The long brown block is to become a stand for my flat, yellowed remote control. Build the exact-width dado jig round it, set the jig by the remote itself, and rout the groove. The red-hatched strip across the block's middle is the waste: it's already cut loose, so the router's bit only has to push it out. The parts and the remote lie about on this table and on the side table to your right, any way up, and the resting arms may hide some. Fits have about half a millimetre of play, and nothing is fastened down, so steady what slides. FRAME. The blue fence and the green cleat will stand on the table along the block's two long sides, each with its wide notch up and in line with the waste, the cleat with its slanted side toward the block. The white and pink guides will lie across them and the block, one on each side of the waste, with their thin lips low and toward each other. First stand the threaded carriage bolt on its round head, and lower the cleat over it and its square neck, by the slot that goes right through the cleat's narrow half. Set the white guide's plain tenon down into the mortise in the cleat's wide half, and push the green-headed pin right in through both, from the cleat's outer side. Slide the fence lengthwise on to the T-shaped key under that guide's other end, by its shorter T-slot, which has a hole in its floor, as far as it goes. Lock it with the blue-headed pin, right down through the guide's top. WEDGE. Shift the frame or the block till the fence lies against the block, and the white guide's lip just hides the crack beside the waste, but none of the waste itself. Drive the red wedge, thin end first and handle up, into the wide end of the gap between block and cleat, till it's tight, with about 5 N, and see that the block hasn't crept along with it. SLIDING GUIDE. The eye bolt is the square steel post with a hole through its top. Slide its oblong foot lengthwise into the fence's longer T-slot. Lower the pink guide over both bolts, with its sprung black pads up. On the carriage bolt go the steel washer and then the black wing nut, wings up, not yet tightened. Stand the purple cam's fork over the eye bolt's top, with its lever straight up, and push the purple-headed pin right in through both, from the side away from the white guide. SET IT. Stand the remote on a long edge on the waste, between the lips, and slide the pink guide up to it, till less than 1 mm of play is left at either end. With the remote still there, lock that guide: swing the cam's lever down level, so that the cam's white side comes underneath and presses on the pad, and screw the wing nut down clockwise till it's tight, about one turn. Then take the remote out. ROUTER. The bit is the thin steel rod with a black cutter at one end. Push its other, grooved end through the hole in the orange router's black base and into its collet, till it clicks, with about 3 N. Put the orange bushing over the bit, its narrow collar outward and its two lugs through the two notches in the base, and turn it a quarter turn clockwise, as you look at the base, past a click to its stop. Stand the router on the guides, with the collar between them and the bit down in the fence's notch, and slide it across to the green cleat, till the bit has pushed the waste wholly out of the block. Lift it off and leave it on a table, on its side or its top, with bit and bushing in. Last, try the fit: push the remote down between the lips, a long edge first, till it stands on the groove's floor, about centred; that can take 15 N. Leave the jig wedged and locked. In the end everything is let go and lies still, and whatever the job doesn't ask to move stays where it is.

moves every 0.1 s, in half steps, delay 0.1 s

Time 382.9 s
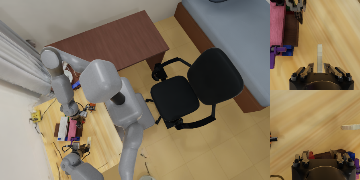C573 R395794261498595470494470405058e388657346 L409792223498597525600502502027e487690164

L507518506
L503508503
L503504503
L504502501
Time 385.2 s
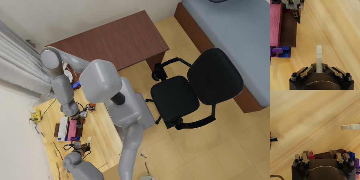C573 R395794261498595470494470405058e388657346 L410795224499597525600501502014e486691164

R500502521503502511460 L500476500
R505502528506502516460 L493454502
R506504531507502521473 L486440504
R507512521504500516486 L455434521
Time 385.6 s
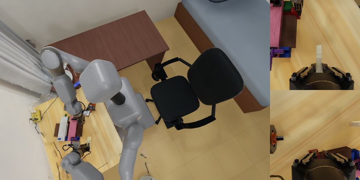C573 R394795266486595474494473404002e389655344 L410788224500597525600500502014e484689165

R507518510502500507500 L426434535
R503512503 L404448546
R504504501 L395462550
L392474553
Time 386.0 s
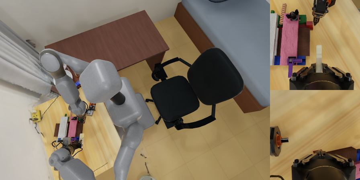C573 R395797268483595475495474404000e389654341 L394778233499597525600500502014e471684171

L391482555
Re507492491 L391492555
Re507492490 L391498555501500498490
L403516550
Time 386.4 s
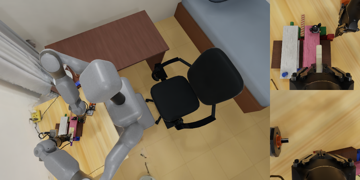C573 R395797268483595475495474404000e390654340 L375776243500597525600500501014e453684180

L411532544
L447536525
L476532510
L491518502
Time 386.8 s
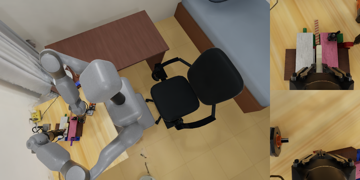C573 R395797268483595475495474404000e390654340 L362782251500597525600499501014e440688191

L496506501
L496498501
L496498501
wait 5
L500506500
L500514500
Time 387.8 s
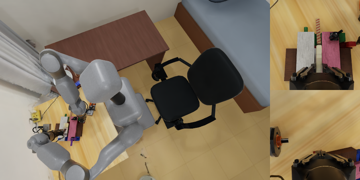C573 R395797267483595475495473404000e390654340 L361784251500597525600499502014e439690191

L502520501
L502520501502500501490
L501512502
L504504501
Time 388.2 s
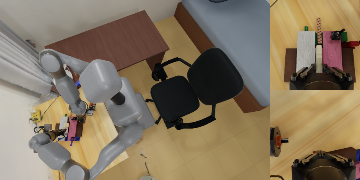C573 R395797267483595475495473404000e390654340 L361787251499597526600500502014e439691191

hold
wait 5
L502502499
hold
hold
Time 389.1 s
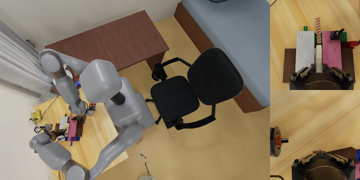C573 R395797267483595475495473404000e390654340 L361787251500597526600500502014e439691191

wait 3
L498502499
L500506500
L498508499
L498508499
L499510498
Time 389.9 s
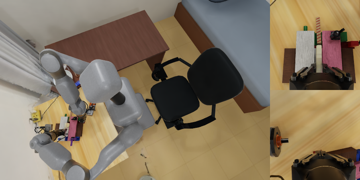C573 R395797267483595475495473404000e390654340 L361788251500596526600500502015e439692190

L501512498
L500512500
L500514500
L500516500
L499516498
L499516498e494500507
L501518498e494500507
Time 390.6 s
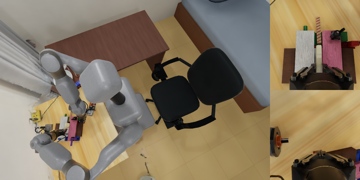C573 R395797267483595475495473404000e390654340 L361788251500596527600500502015e439692190

L499520498
L499522498
L501522498
L501524498
L499526498
L499526498
L501526498
L501526498
L499526498
L499526498
L501526498
L501526498
L499526498
L499526498
L501516498
L500504500501500498490
L499508498
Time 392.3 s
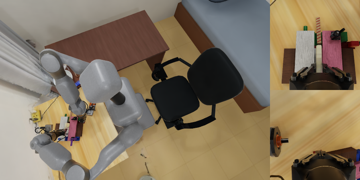C573 R395797267483595475495473404000e390654340 L361788251500596527600500502014e439692191

L499512498
L499514498
L499516498
L499516498
L501518498
L501520498
L499522498
L499522498
L501524498
L501526498
L499526498
L499526498
L501526498
L501526498
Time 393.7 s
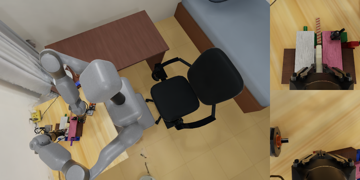C573 R395797267483595475495473404000e390653340 L361788251501596529600499502014e439692191

L499526498
L499526498
L501526498
L501526498
L499526498
L499512498500498500490
L501496498502498501490
L501502498
L501508498
L501510498
L501512498
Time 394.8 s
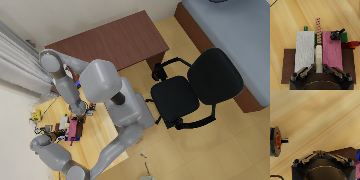C573 R395797267483595475495473404000e390653340 L361788251500596530600499502014e439692190

L501514498
L501514498
L501516498
L501518498
L499520498
L499520498
L501522498
L501524498
L499524498
L499526498
L501526498
L501518496
L501508496
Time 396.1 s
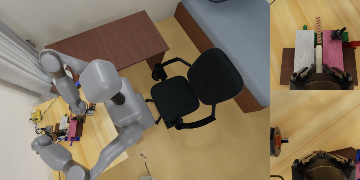C573 R395797267483595475495473404000e390653340 L361791252500595530600499502014e439694190

L501508498
L501510498
L501510496
L501508496
L501508498
R496500499 L501510498
R492500500 L501510496
R489500501 L501508496
R487500501 L501508496
R487500501 L501510498
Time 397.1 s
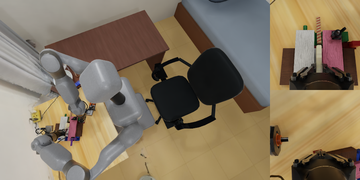C573 R394797267483595475495473404000e390653340 L361791252500595530600499502014e439694190

R487500501 L501510498
R485500500 L501508496
R483498501 L501508496
R483498501 L501510498
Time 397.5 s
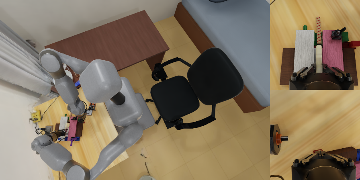C573 R394797267485595474496473404000e390654340 L361791252500595530600499502014e439694190

R483498501 L501510498
R487498501 L501508496
R489498501 L501508496
R492498500 L501510498
R494498500 L501510498
R498498501 L501508496
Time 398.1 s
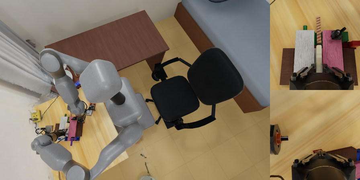C573 R394797267484595474495473404000e390654340 L361791252500595530600499502014e439694190

R500498500 L501508496
L501508496
L501510498
L501510498
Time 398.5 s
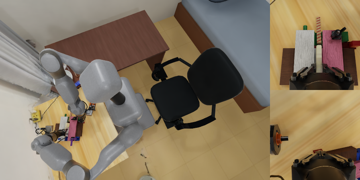C573 R394797267483595475495473404000e390653340 L361791252500595530600499502014e439694190

L501508496
L501508496
L501508496
L501510498
L501510498
L501508496498500499514
L501508496498500499506
L501508498
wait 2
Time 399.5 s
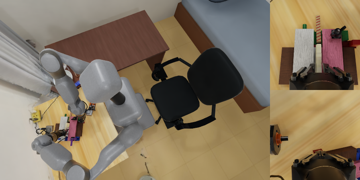C573 R394797267483595475495473404000e391653341 L361792251500596529600499502020e439693190

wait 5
R502488501 L499488496
R503476503 L500474492
R508460502498502499500 L499458487
R509452505499504498500 L497450487
R491442518494514490500 L498442485501500502500
